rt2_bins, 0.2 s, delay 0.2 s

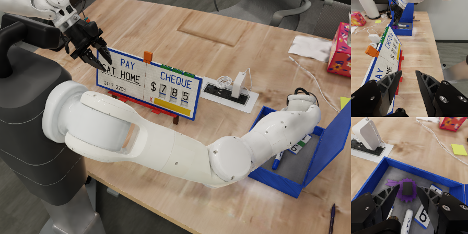R 532 -509 74, 54 17 -83, 31 -95 1, 40. L 349 75 256, 2 -65 -76, -100 -3 0, 33. Camera -346 -552 1009, 59 31 -74, 47 -88 0

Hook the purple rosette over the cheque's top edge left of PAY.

0 128 128 128 128 128 128 128 128 128 128 128 128 128 147
